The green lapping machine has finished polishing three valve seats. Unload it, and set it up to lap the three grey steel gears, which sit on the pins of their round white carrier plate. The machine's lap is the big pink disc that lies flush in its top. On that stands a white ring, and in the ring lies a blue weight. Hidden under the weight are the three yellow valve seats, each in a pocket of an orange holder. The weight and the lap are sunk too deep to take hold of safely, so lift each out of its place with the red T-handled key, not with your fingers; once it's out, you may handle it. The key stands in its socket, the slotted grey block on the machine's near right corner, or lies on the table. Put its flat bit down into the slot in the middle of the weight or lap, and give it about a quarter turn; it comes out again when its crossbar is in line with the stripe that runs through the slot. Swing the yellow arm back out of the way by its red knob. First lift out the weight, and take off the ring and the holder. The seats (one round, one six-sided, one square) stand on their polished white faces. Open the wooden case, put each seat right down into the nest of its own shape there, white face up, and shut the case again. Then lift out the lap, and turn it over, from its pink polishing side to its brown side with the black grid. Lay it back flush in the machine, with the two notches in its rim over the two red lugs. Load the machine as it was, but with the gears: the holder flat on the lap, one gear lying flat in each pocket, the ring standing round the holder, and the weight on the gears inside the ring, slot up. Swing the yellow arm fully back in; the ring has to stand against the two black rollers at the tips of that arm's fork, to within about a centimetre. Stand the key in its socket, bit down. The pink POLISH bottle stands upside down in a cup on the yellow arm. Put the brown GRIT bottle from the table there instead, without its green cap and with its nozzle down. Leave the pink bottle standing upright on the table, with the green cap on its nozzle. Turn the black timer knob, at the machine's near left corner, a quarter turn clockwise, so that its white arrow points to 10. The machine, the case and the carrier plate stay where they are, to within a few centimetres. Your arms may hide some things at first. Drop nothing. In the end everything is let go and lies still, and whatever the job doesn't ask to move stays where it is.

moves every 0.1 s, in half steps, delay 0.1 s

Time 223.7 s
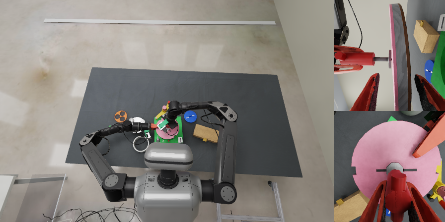C569 R503747319485598488438500578022 L493761321600500497500600501044

L508500500
L506500498
L504500499
L506498498
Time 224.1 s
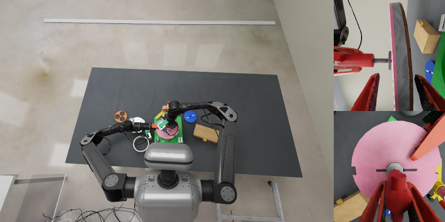C569 R503747319485598488438500578022 L494761321600500497500600501044

L506498498
L506498498
L506498500
L506498498
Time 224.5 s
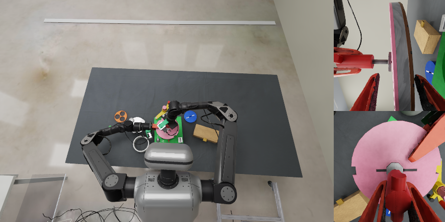C569 R503747319485598488438500578022 L495761321600500497500600501044

L506498498502502499491
L504498499502502499492
L506498500500502500495
L505500503
